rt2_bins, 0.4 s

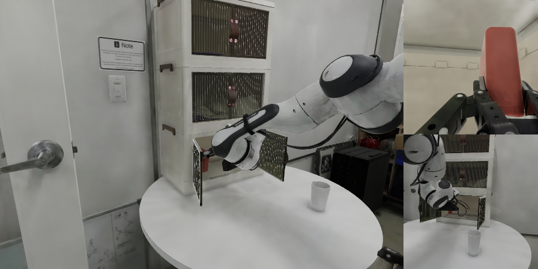R 891 -49 142, 83 17 -53, -19 98 1, 36. Camera 46 500 486, 82 -53 -23, -54 -84 0

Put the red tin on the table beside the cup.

0 94 121 144 126 134 129 254
